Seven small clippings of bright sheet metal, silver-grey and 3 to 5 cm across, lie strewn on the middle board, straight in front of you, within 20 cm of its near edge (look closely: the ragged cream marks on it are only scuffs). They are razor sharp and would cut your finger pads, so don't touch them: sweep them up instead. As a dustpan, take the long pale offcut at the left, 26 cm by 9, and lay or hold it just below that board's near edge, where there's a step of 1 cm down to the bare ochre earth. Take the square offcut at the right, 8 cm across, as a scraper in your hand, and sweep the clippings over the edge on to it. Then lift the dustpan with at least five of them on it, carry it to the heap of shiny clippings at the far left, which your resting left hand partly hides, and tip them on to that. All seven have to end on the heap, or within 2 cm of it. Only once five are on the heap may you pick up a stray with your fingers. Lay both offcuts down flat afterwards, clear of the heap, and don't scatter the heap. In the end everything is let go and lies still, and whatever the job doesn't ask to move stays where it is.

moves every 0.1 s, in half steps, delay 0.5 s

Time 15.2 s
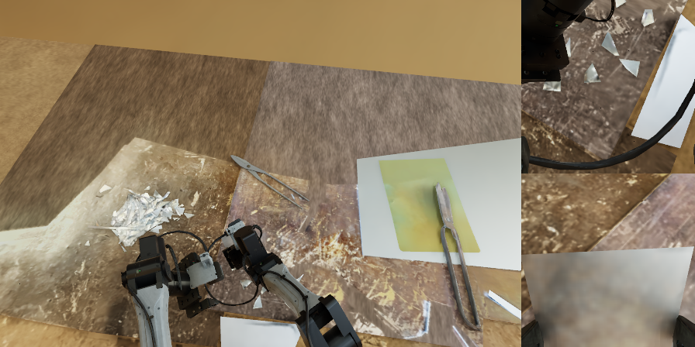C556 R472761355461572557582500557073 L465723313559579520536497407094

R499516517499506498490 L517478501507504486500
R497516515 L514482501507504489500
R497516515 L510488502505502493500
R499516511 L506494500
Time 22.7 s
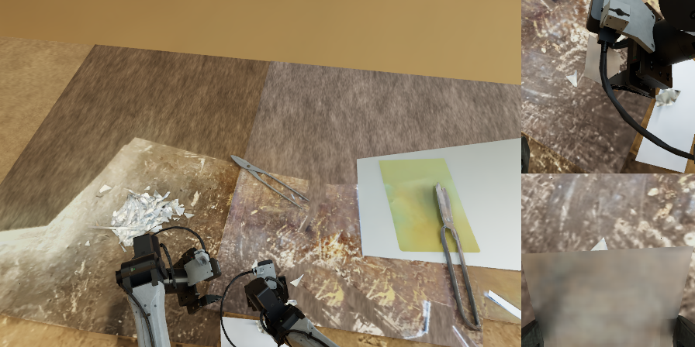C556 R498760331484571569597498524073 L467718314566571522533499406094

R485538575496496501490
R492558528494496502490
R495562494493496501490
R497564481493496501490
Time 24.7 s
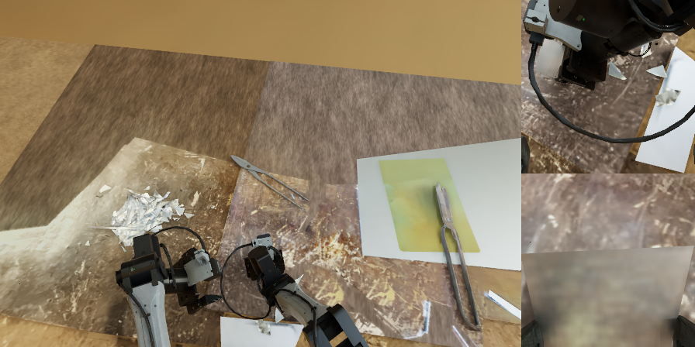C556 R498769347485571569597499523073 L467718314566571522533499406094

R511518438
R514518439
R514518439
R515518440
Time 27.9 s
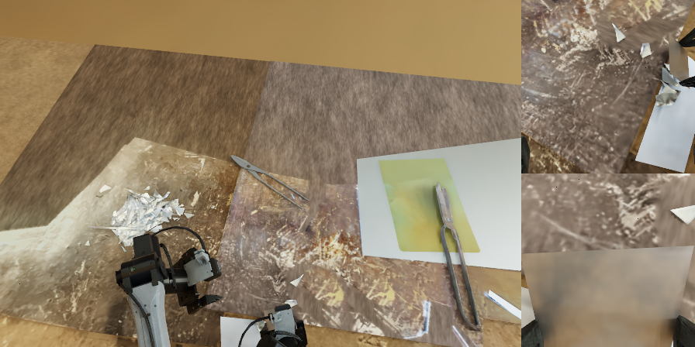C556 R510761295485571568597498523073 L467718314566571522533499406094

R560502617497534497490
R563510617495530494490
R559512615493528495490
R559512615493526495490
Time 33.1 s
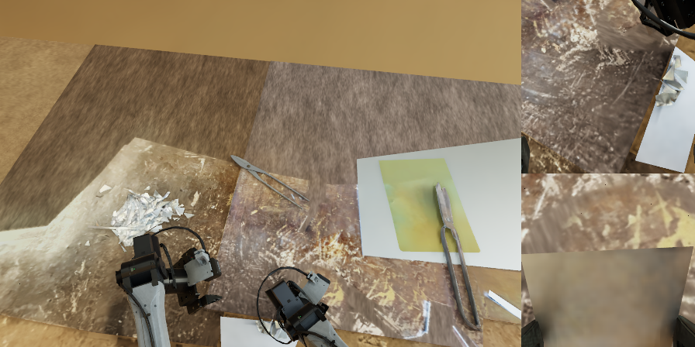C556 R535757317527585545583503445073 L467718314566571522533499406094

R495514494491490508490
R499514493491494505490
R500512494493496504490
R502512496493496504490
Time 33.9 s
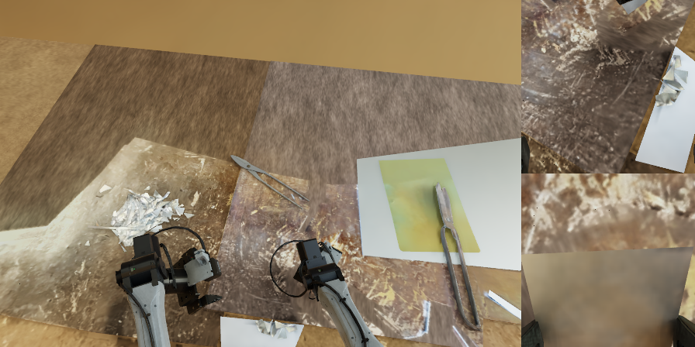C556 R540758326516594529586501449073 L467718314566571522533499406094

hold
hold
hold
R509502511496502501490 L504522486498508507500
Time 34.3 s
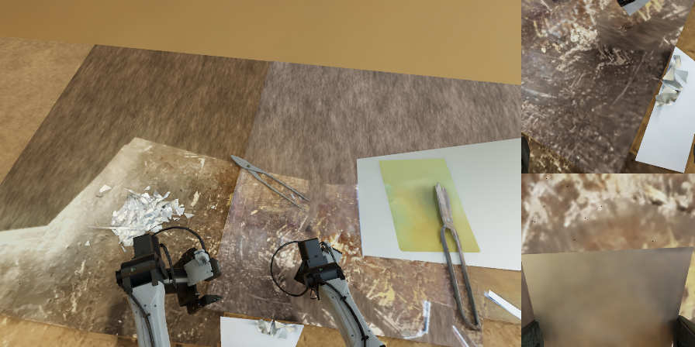C556 R540759325515595527587501450073 L467718314566571522533499406094

R517504520491504505490 L511546473498514513500
R527508535485504510490 L518584450496526527500
R529512544480504514490 L519608436498536538500
R530514551477504517490 L517622428498540544500
R528516552477502517490 L514626427495540546500
R528524552479502518490 L510632428495536546500
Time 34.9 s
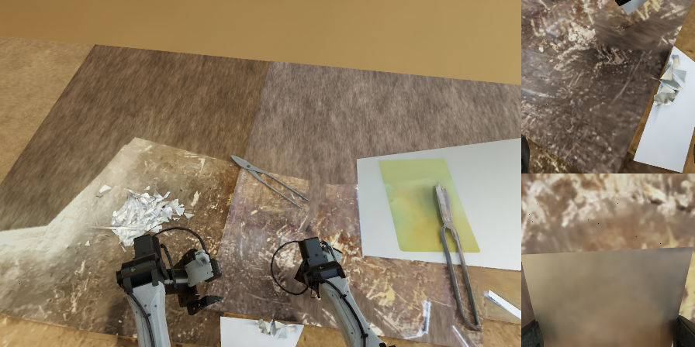C556 R542760327514596524586500448073 L468721312566572520531497405094

R527532550479502518490 L507636431493532548500
R514546535486500514490 L500630448495522541500
R503556519493498511490 L493622464496512532500
R493548504498496507490 L487596482495500522500
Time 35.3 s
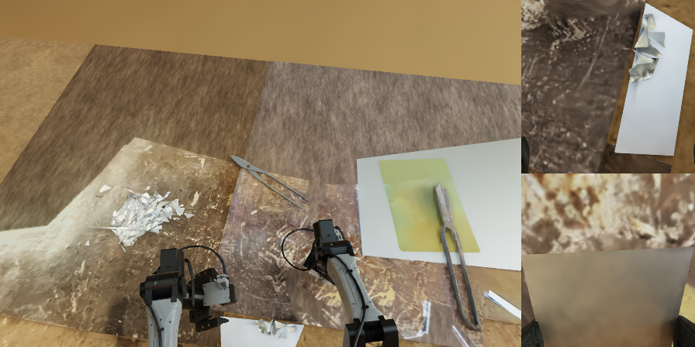C556 R549762335509599510583498444073 L474740301555583506508501400094

R493542498 L487574490497496515500
R494534487494498502490 L489542499498496510500
R496528485493500501490 L492522496496498508500
R496522485 L494510500500498506500
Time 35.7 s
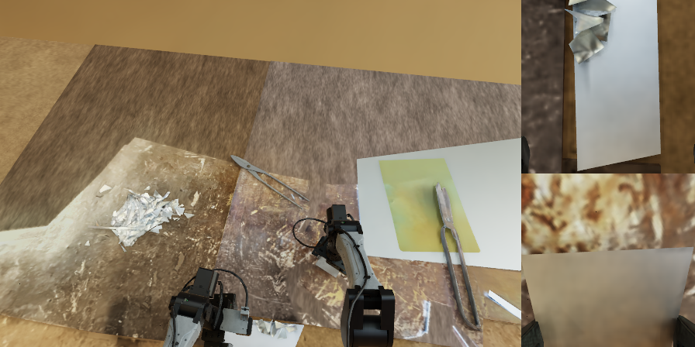C556 R553768341503600500581497442073 L478759291541591496489501401094

R497518487 L496508501
R496516485 L494506502
R496518485 L494506502
R497514490 L496504501
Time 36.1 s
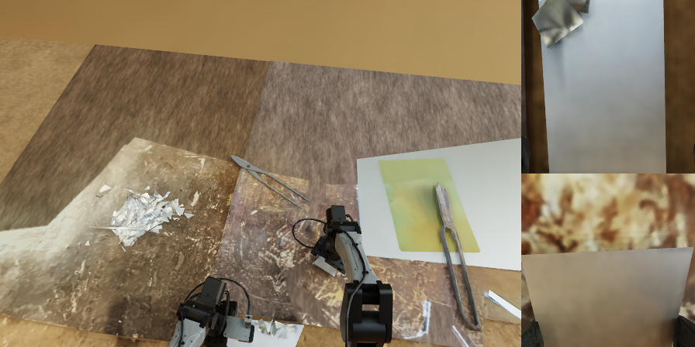C556 R553772343502600501582499443073 L477770289535593495489499401094

R496508495 L497504500
R497504497
hold
hold
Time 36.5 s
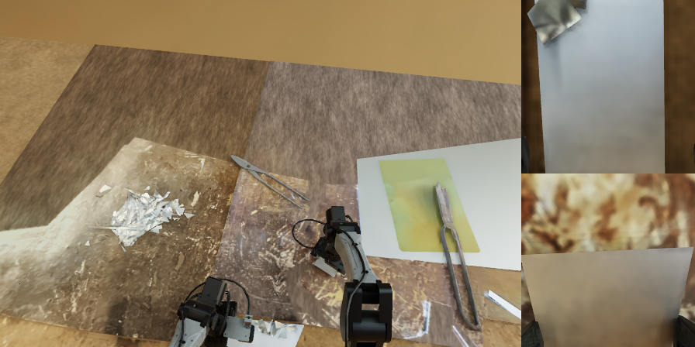C556 R553773342502600500582499443073 L476770289534594495489499401094

hold
hold
R500498500501500502514 L501508504
R500500500501500502512 L501514507
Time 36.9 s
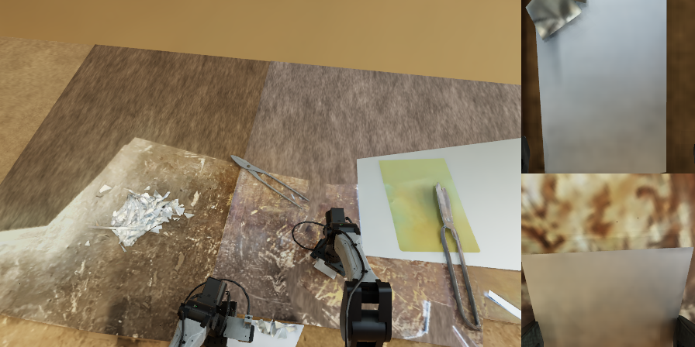C556 R553774341502600499582498443073 L476771289533594495490499401094

R498496501500500500523 L500520503
R500492503500500500515 L500522500
R501476507500500500508 L499524498
R500460513 L499524498
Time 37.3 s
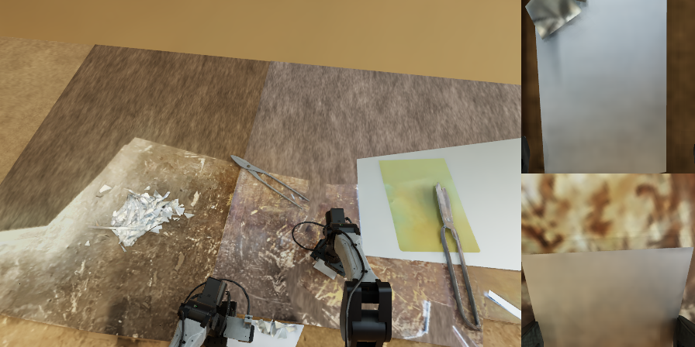C556 R553774341501600499582498443075 L476771290533594496490500401094

R501426517 L497522497
R501400520507500499500 L499516498
R501394520510500499500 L496512495
R500394521513500500500 L495508497
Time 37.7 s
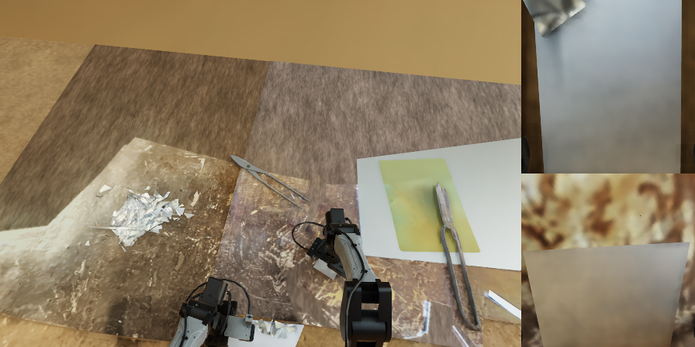C556 R553774340501600498582498443097 L476775291533594496490499401094

R500420518513500500500 L494506500498500504474
R501442517513500500500 L493506498498500504474
R502460512511500501500 L493504498498500504486
R502464509510500499500 L493504498498500504486
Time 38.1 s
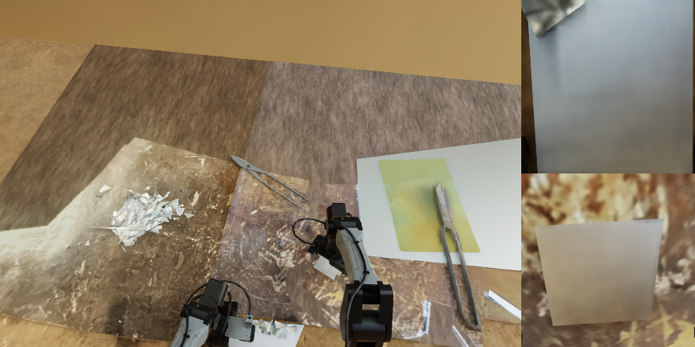C556 R553766340501600494582496443097 L477777291534594496490500401094

R501464510510500499500 L493504498498500504486
R501464510510500499500 L493504498
R502468509510500499500 L496504498
R501476504507500499500 L496502498
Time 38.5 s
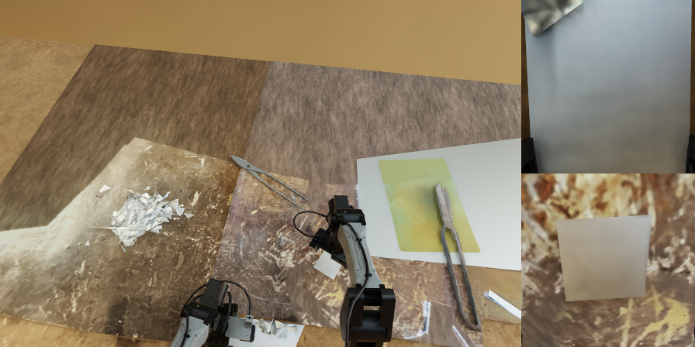C556 R553759341501600495582496443097 L477777291535594496489500401083

R500486503 L496502498
L496502498
L497502500
L496502498
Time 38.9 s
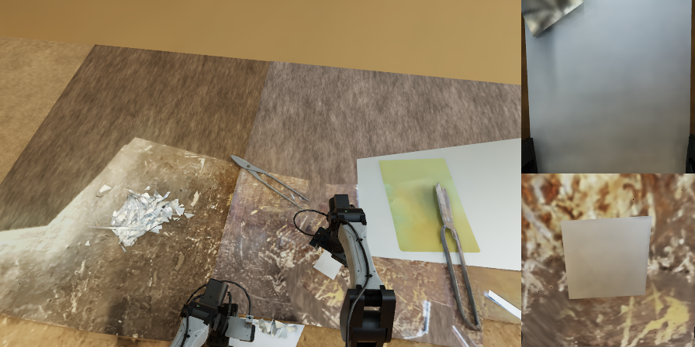C556 R553756342501600498582498443097 L477777291535594496489500401083

L497502500
L497502500
L497502500
L496502498
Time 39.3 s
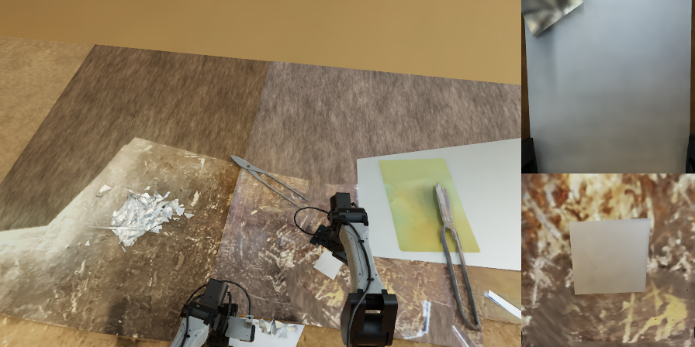C556 R553754343501600500582499443097 L477777291535594496489500401083

L496502498
L497502500
hold
L497474500502500499490
L496446498503500497490
L481420521506486495490
L470402557519470492490
L464412581525460489490
L461430583525458489490
L457448576519456492490
L456452574516454494490
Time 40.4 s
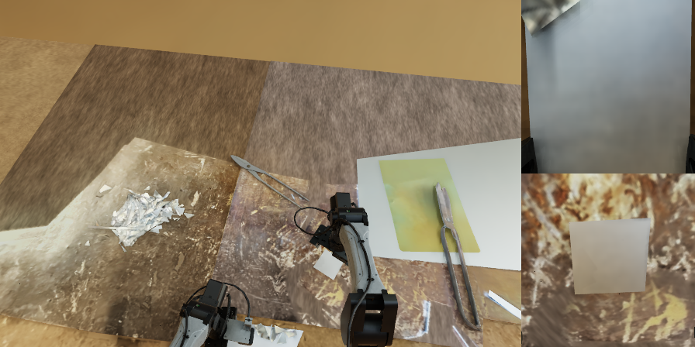C556 R553754343501600500582499443097 L474774287531594490492492401083

L451454575516450494490
L450454580516446494490
L446456585516446494490
L443456588516444494490
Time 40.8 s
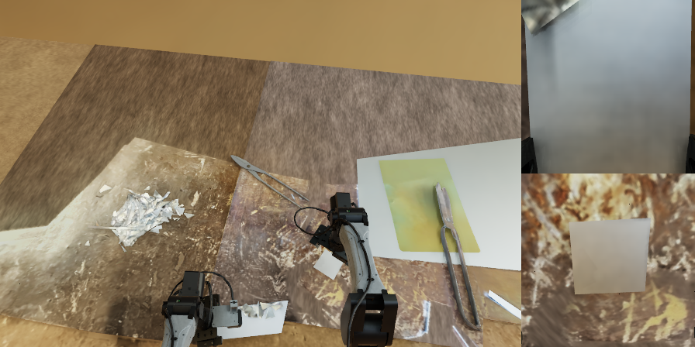C556 R553754343501600500582499443097 L466766296532595504516498401083

L437458593516442494490
L434460595516442494490
L428464601515442496490
L423466604515440496490
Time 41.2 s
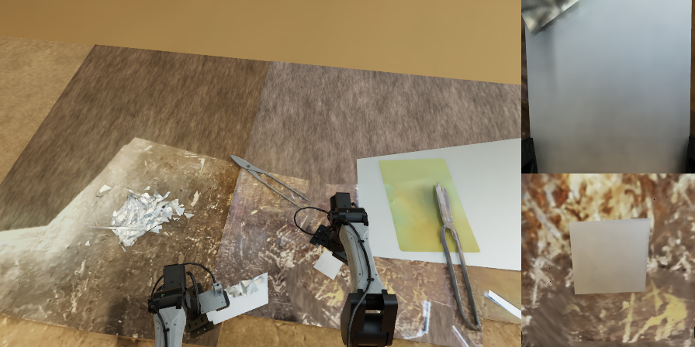C556 R553754343501600500582499443097 L455763306528595514545500411083

L419470608513440497490
L417470610513438497490
L414470612513438497490
L413470613515438496490
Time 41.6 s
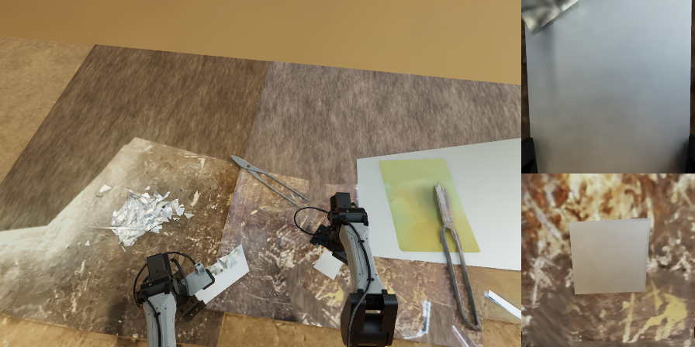C556 R553754343501600500582499443097 L444763318521595523569502428083

L410470613516438497490
L410470610514436498490
L415468604514440498490
L421466599514444498490
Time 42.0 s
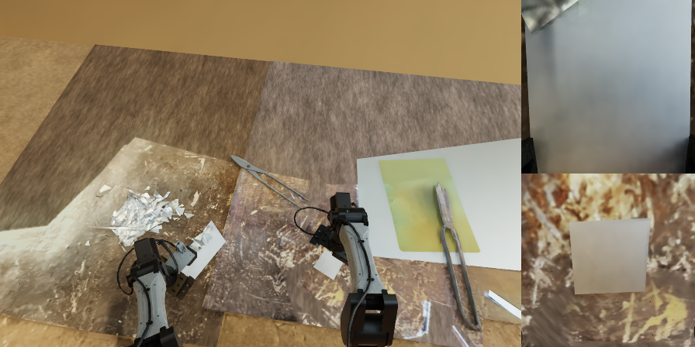C556 R553754343501600500582499443097 L431764332512595528587503452083

L435464581516456500490
L446462569516464500490
L465458551513476484490
L476454539513484468490
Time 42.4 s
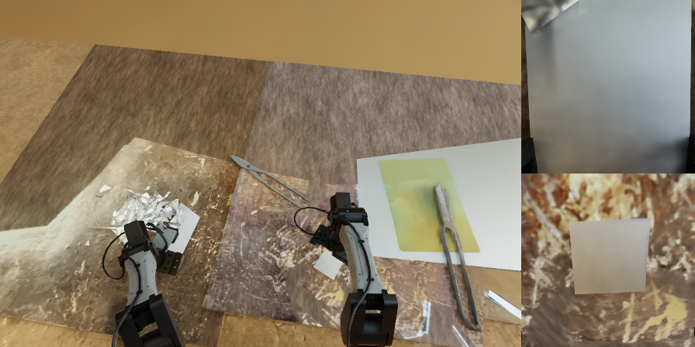C556 R553754343501600500582499443097 L419766345504595530597503476083

L486452533512490456490
L493450538517496449490
L499450543520500452490
L501450544522500455490
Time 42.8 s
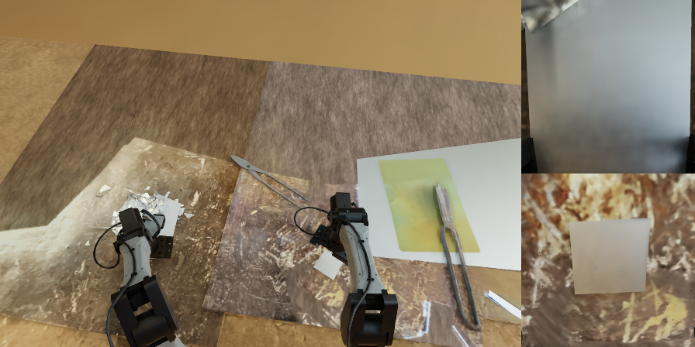C556 R553754343501600500582499443097 L410766354498596529600503497083

L501452541523502459490
L500454540523502462490
L497456537523504465490
L497458537521504466490
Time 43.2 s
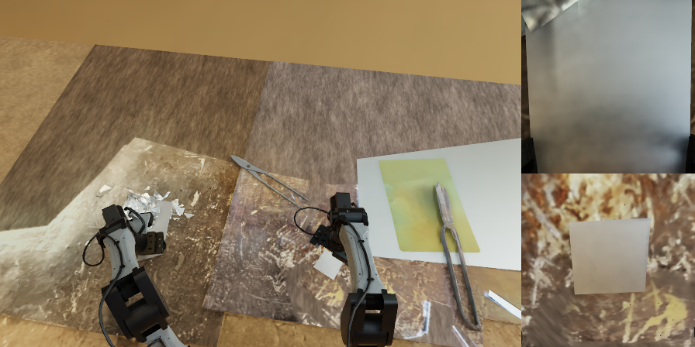C556 R553754343501600500582499443097 L407765353518596523598480508083

L496460535521502469490
L496464532519502470490
L496466529521502475490
L495470528520500480490
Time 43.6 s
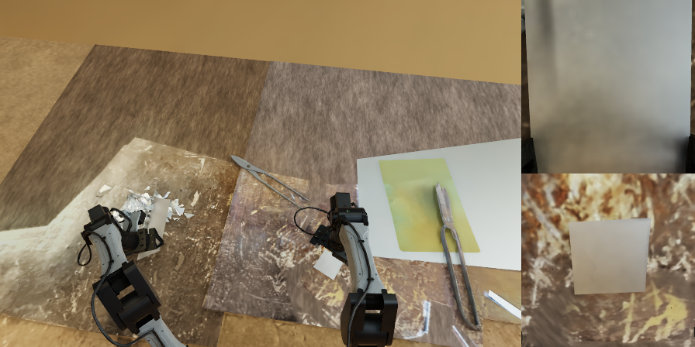C556 R553754343501600500582499443097 L406763355536590524591461509083

L496470527518500487490
L497470524518500493490
L497470524517500496490
L497470524517500496490
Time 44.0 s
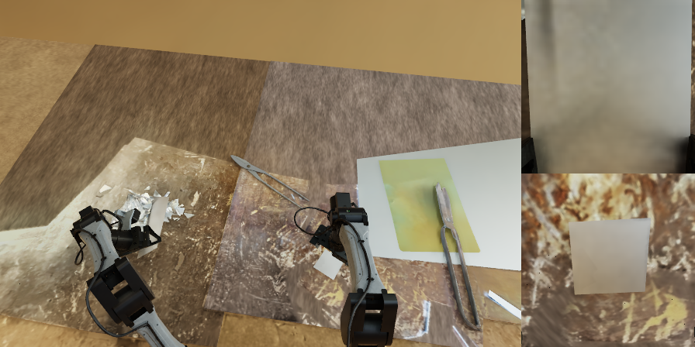C556 R553754343501600500582499443097 L406762356548584525585449509083

L497470524517500496490
L498472520515500496490
L499480514510500497490
L501488507506500498490
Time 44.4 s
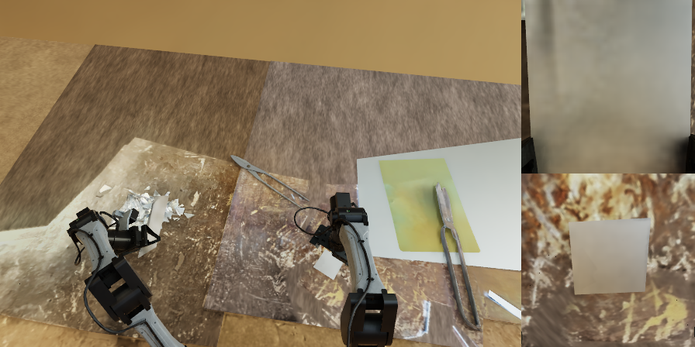C556 R553754343501600500582499443097 L405762356552581525582444509083

L500496503
hold
hold
hold
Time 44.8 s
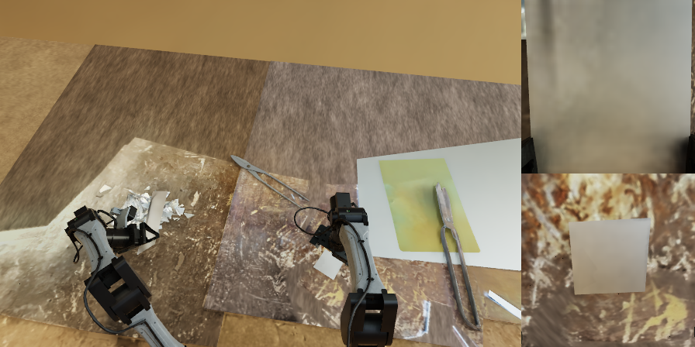C556 R553754343501600500582499443097 L405759359553579530582443505083

hold
L511502475502502512490
L524504454503506521490
L546502409503510537490
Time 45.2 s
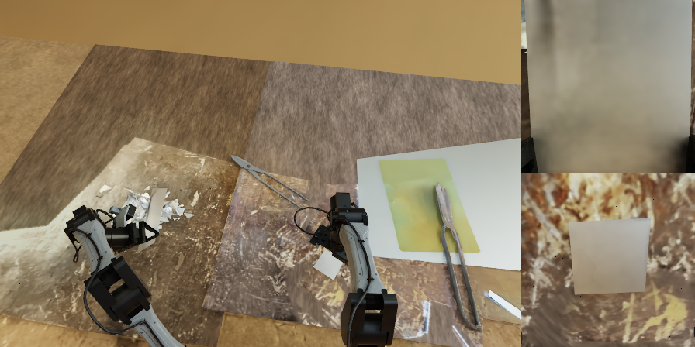C556 R553754343501600500582499443097 L405758359554578531581442505083

L556486384508514553490
L563482368508516562490
L565492363506518563490
L567516359503518563490
L564530353501518562490
L556550368497512549490
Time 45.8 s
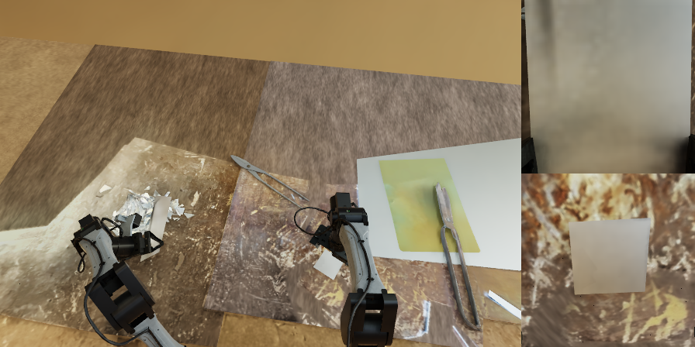C556 R553754343501600500582499443097 L410762348544583533588453501083

L543564387497508537490
L529566417494504521490
L524560435492502512490
L509546464495500510490
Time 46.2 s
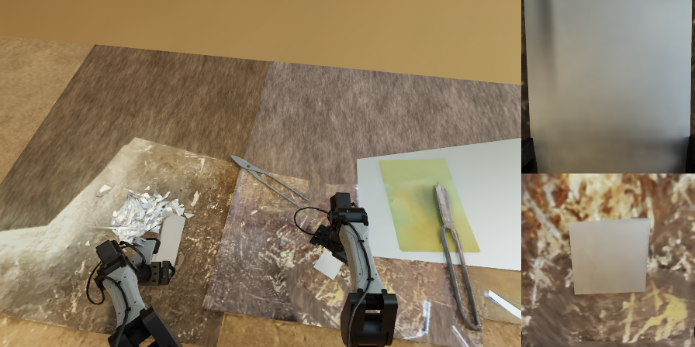C556 R553754343501600500582499443097 L423761327520591537598483489083

L503540476496500508490
L500532484498498507490
L501526483497498505490
L501522483495498504490
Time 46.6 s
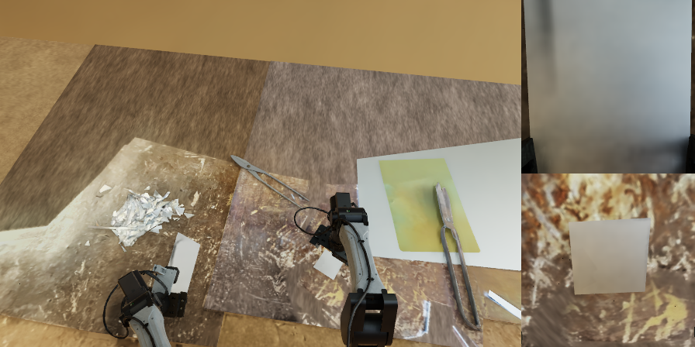C556 R553754343501600500582499443097 L430769312510593536599495485083

L500518484495498504490
L500516484495498504515
L500516484495498504515
L500516484495498504511
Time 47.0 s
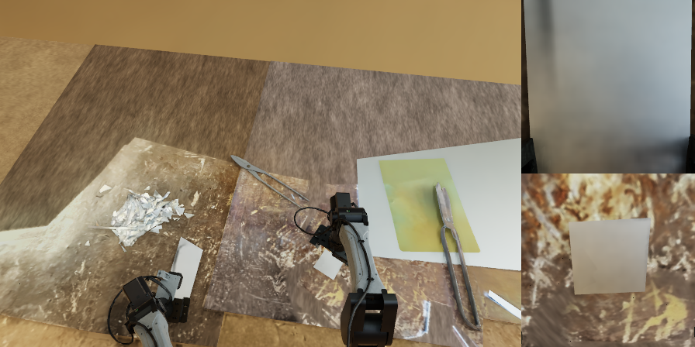C556 R553754343501600500582499443097 L430773311509593537599497484083

L500514487495498504500
L498508491
L496502495
L497488503
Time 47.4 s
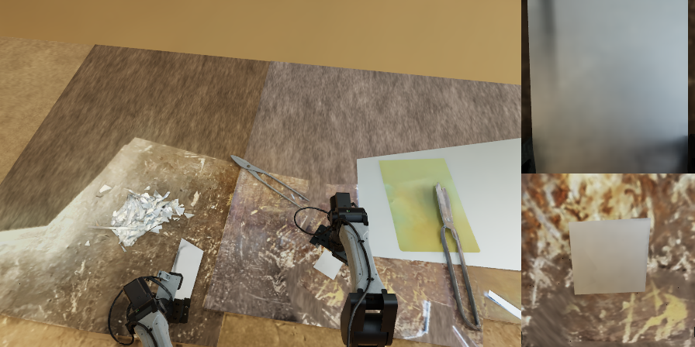C556 R553754343501600500582499443097 L430773311509593537599497484091

L496476508
L496428508
L492382515
L484358527512498508500
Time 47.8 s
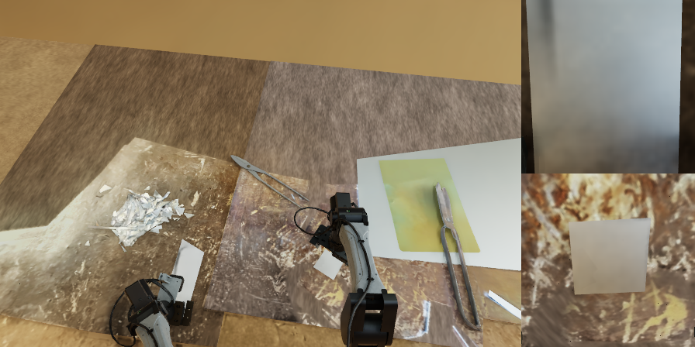C556 R553754343501600500582499443097 L430775310508593535599498485097

L484366527512500508500
L490398519507500505500
L491420518505500503500
L493450514
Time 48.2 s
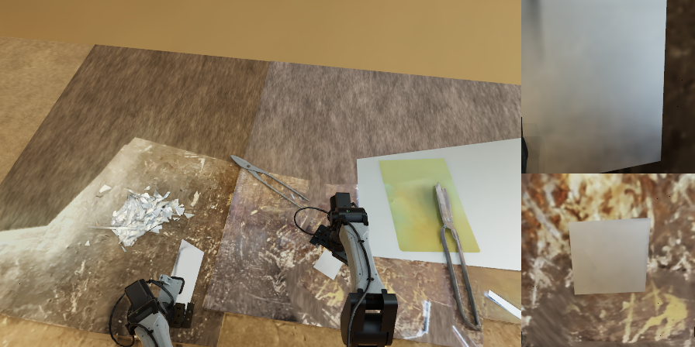C556 R553754343501600500582499443097 L432768307510595530599494485097

L495470512
L498482510
L498484510
L498484510
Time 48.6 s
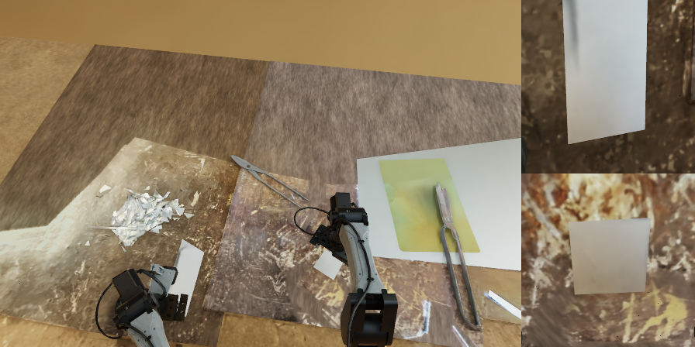C556 R553754343501600500582499443097 L430751309507594533599497485097

L496488508
L500494506
L503498503
hold
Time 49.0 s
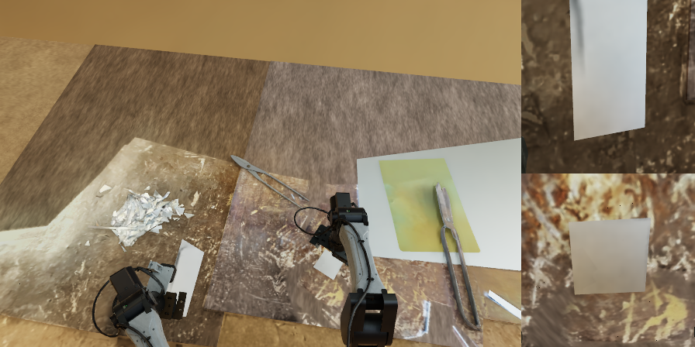C556 R553754343501600500582499443098 L430749310507594534599498485097

hold
hold
hold
hold
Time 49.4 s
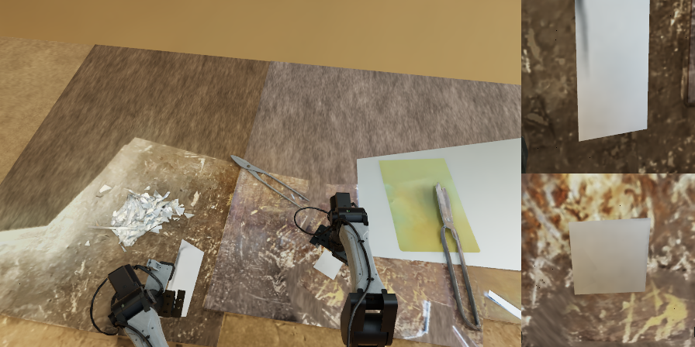C556 R553754343501600500582499443098 L429748310506594535599499485097

hold
hold
hold
hold
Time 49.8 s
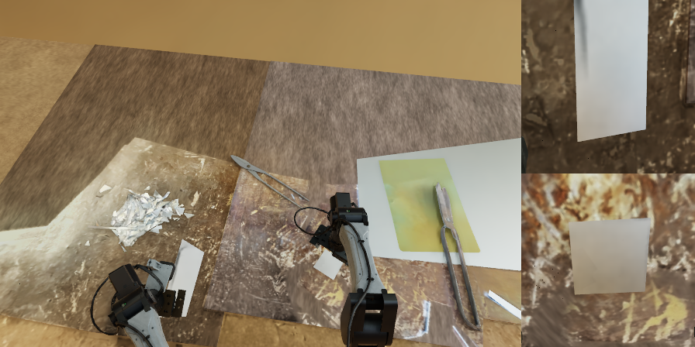C556 R553754343501600500582499443098 L429748311507594534599498485097

hold
hold
hold
hold
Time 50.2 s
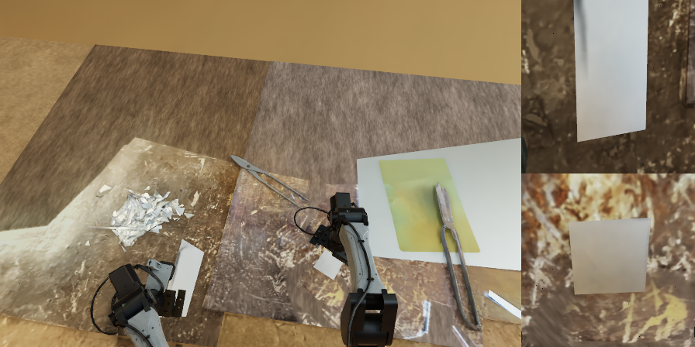C556 R553754343501600500582499443098 L429748311507594534599498485097

hold
hold
hold
hold
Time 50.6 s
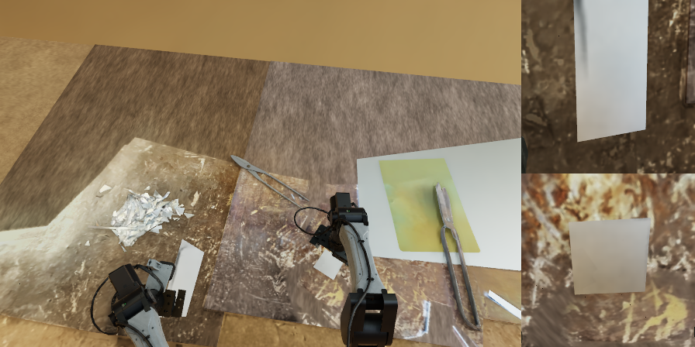C556 R553754343501600500582499443098 L429748311507594534599498485097

done
